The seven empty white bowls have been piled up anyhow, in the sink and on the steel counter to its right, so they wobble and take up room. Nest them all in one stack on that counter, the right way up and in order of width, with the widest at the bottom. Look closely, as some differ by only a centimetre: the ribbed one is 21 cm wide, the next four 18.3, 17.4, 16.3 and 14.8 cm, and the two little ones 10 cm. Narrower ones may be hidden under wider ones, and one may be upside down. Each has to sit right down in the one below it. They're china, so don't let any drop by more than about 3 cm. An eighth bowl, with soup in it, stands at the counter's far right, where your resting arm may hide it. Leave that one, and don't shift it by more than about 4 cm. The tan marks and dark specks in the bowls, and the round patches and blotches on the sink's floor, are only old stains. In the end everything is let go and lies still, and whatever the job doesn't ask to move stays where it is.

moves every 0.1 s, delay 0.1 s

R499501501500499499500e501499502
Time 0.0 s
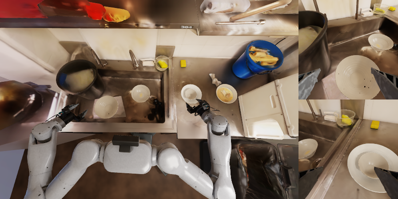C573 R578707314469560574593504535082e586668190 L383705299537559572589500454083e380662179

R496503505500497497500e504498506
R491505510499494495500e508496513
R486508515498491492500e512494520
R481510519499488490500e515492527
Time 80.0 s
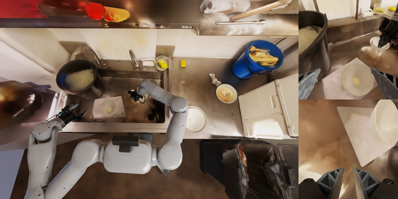C573 R451758331443581488418444513014e546677294 L383705299537559572589500454083e380662179

R425491447503487506500e460506505
R468496475501494502500e482503502
R493499493
hold
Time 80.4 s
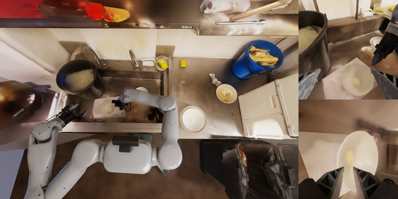C573 R425755313440578482421439499014e531679296 L383705299537559572589500454083e380662179

hold
hold
R500506500
R500512500
R500515499
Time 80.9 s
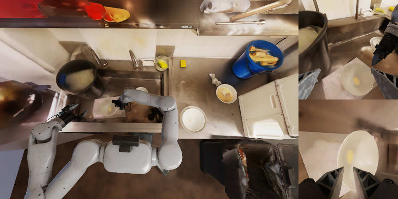C573 R425756313440578482421439499014e531680296 L383705299537559572589500454083e380662179

R500514498
R499514498
R497515499
R496516498
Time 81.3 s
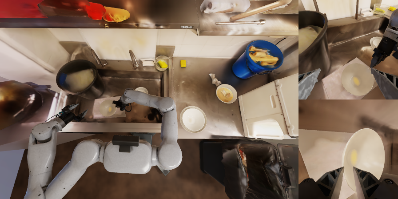C573 R425762314440578482421439499014e530682295 L383705299537559572589500454083e380662179

R496514498
R494513498
R492513499
R494509498
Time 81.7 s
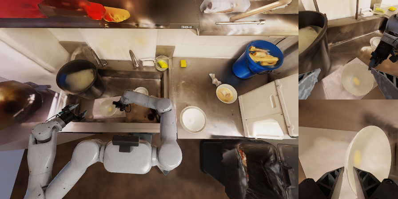C573 R423767314440578482421439499014e527685294 L383705299537559572589500454083e380662179

R497504498
hold
R500501499500500500487
R500501499500499500487
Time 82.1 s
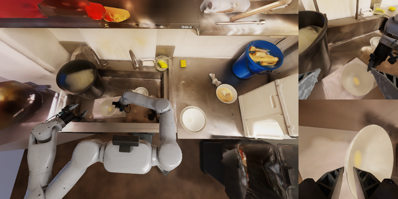C573 R422768313440578482421439499009e525686294 L383705299537559572589500454083e380662179

hold
hold
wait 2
R500494500
R500488500
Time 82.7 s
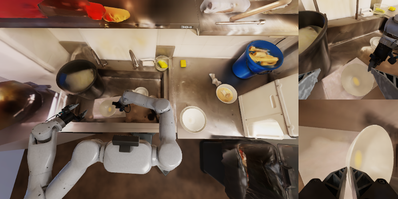C573 R422768313440578482421439499004e525686294 L383705299537559572589500454083e380662179

R500484501
R499487502
R499487502
R499484502
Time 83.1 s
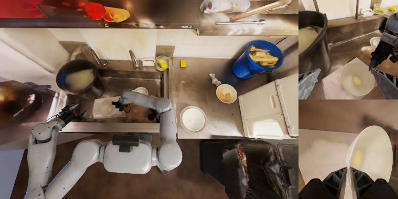C573 R423765312441578481420440499004e526684295 L383705299537559572589500454083e380662179

R498481503
R499482502
R499482502
R499482502
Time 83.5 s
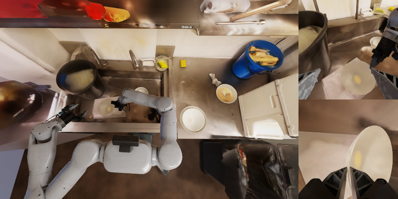C573 R423759312441578481420440499004e527681296 L383705299537559572589500454083e380662179

R499486502
R500486502
R501484501
R501482502
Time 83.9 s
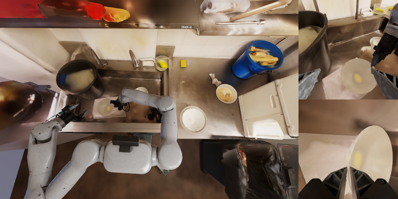C573 R423754312441578481420440499004e529679296 L383705299537559572589500454083e380662179

R501482501
R501481501
R501481501
R501483502
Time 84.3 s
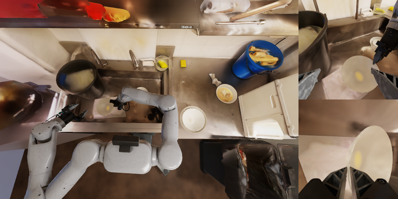C573 R424748312441578481420440499004e531676297 L383705299537559572589500454083e380662179

R503484501
R505483501
R505483501
R505483501
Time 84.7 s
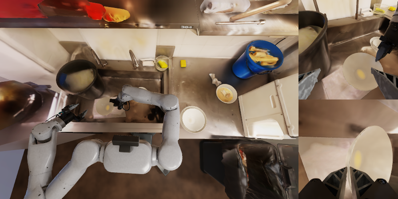C573 R425743312441578481420440499004e534673297 L383705299537559572589500454083e380662179

R505483500
R505483500
R505484500
R505484500
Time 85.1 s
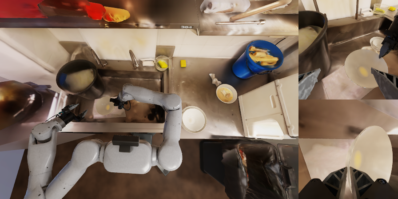C573 R428738311441578481420440499004e537670297 L383705299537559572589500454083e380662179

R506483500
R506483500
R506483500
R506484500
